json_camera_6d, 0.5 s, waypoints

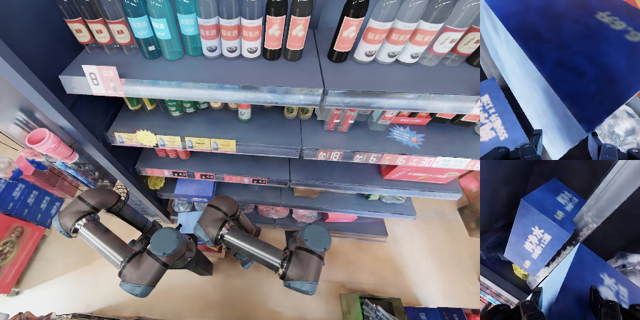R -148 441 1393, -66 -60 46, 47 15 87, 55. L -411 448 1392, 36 -46 81, -57 58 58, 54. Camera 729, -2 -55 -83
{"right": {"position": [-0.148, 0.441, 1.393], "rotation": [0.591, -0.786, -0.184, 0.469, 0.149, 0.871], "gripper": 0.055}, "left": {"position": [-0.411, 0.448, 1.392], "rotation": [0.740, 0.670, 0.055, -0.570, 0.581, 0.580], "gripper": 0.054}}

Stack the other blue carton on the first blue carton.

{"right": {"position": [-0.154, 0.405, 1.345], "rotation": [0.598, -0.783, -0.171, 0.451, 0.152, 0.879], "gripper": 0.054}, "left": {"position": [-0.406, 0.412, 1.348], "rotation": [0.736, 0.677, 0.006, -0.546, 0.588, 0.597], "gripper": 0.054}}
